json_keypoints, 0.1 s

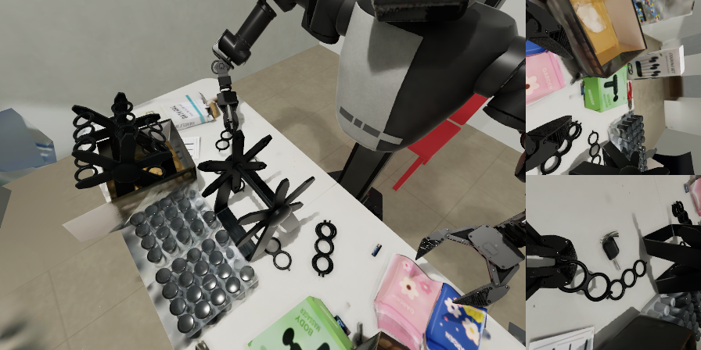R 209 -459 61, 33 55 -77, 86 -52 0, 5. L 273 337 229, 79 -21 -57, -28 -96 -3, 92. Camera 612 163 786, -39 -42 -82, -73 68 0
{"right": {"points": [169.5, -525.5, 152.7, 198.4, -453.0, 60.6, 219.9, -465.9, 60.6]}, "left": {"points": [178.3, 363.0, 298.4, 257.4, 283.4, 227.9, 288.8, 391.3, 230.9]}}

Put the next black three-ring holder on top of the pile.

{"right": {"points": [162.8, -506.7, 152.7, 192.7, -437.6, 58.7, 210.1, -447.5, 59.1]}}
